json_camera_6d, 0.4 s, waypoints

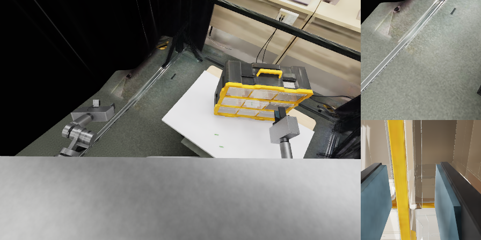R 503 -44 791, 13 -90 42, 0 42 91, 27. L -395 -70 816, 0 -39 92, 100 -2 -1, 82. Base. Camera 890, 0 -42 -91
{"right": {"position": [0.503, -0.044, 0.791], "rotation": [0.992, 0.115, -0.051, -0.003, 0.422, 0.907], "gripper": 0.027}, "left": {"position": [-0.395, -0.070, 0.816], "rotation": [-0.025, -0.922, -0.386, 1.000, -0.022, -0.012], "gripper": 0.082}, "base": [0.000, 0.000, 0.000]}

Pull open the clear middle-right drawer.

{"right": {"position": [0.507, -0.074, 0.803], "rotation": [0.991, 0.120, -0.052, -0.003, 0.422, 0.907], "gripper": 0.028}, "left": {"position": [-0.395, -0.070, 0.815], "rotation": [-0.026, -0.922, -0.387, 1.000, -0.023, -0.012], "gripper": 0.082}, "base": [0.000, 0.000, 0.001]}
